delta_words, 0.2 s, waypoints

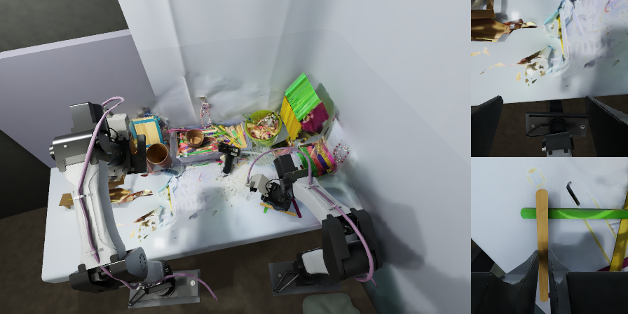R 139 884 335, -34 94 9, 35 4 93, 9. L -306 618 343, -4 89 46, 99 -1 11, 87. Camera 920, -1 85 53, 100 1 0

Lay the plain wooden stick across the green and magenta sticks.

R right 1 down 5 away 4 tipaway 3 ccw 2 close 9 L right 0
